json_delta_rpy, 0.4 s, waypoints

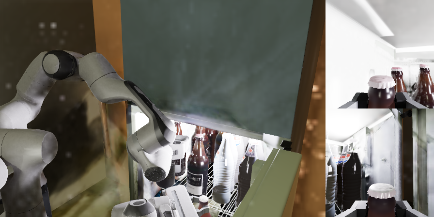R 514 -423 133, 96 -28 4, -28 -96 0, 30. L 551 -89 245, 56 83 8, 83 -56 0, 29. Camera 84 -994 684, 43 85 -31, 89 -45 0

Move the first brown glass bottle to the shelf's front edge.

{"right": {"position": {"x": -0.2, "y": -0.1, "z": 0.1}, "rotation": {"roll": -0.1, "pitch": -0.1, "yaw": 0.0}, "grip": 0.00}, "left": {"position": {"x": 0.6, "y": -0.7, "z": 22.7}, "grip": 0.00}}
